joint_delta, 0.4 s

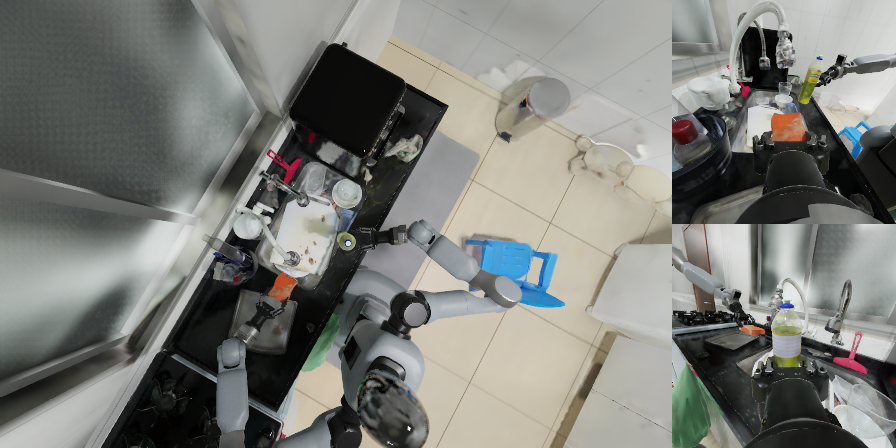R joints -144 54 85 127 49 12 -44, 285 -327 273, 80 55 -23, 58 -80 12, 53. L joints 139 43 -76 -98 -83 -5 43, 419 -15 246, -9 -87 -48, -99 4 12, 76. Camera 310 -274 1572, 4 -7 -100, -87 -50 0

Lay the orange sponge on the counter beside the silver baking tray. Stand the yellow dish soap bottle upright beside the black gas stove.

R528459470518475488504461 L497476508560493499568459
